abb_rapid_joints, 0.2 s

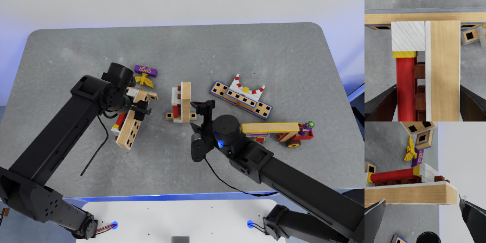R joints 44 72 46 2 8 -72, 317 -45 200, 74 53 -42, 49 2 87, 79. L joints -21 97 89 -63 -2 -5, 355 159 164, 30 -10 -95, -31 -95 1, 61. Camera 5 -8 847, 41 0 -91, -1 -100 0
T_ROB_R: MoveAbsJ [44.2,72.5,46.5,2.3,7.5,-72.5], vmax, fine, tool0;
T_ROB_R: g_MoveTo 79.1;
T_ROB_L: MoveAbsJ [-21.2,96.8,89.2,-62.8,-1.6,-4.9], vmax, fine, tool0;
T_ROB_L: g_MoveTo 61.0;

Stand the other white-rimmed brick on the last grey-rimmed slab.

T_ROB_R: MoveAbsJ [51.8,76.6,44.0,17.0,17.9,-78.9], vmax, fine, tool0;
T_ROB_R: g_MoveTo 79.3;
T_ROB_L: MoveAbsJ [-21.1,96.5,90.2,-62.5,-2.1,-5.1], vmax, fine, tool0;
T_ROB_L: g_MoveTo 19.9;
